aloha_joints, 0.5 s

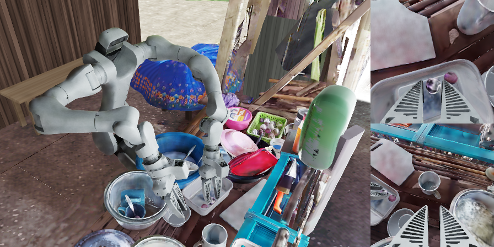R joints 42 -80 -109 -108 112 -66 -23, 413 -348 203, 41 8 -91, 31 -95 6, 27. L joints -20 2 113 -57 -143 48 32, 417 -102 40, 16 -20 -97, -46 -88 10, 44. Base. Camera 803 -963 1080, -43 70 -56, 85 52 0
[-0.351, 0.043, 1.980, -0.998, -2.495, 0.839, 0.563, 0.37, 0.728, -1.398, -1.897, -1.889, 1.949, -1.149, -0.403, 0.23, 0.000, 0.000, 0.000]

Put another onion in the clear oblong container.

[-0.528, 0.162, 1.882, -1.167, -2.715, 0.927, 0.774, 0.38, 0.728, -1.398, -1.897, -1.889, 1.949, -1.149, -0.403, 0.23, 0.000, 0.000, 0.000]
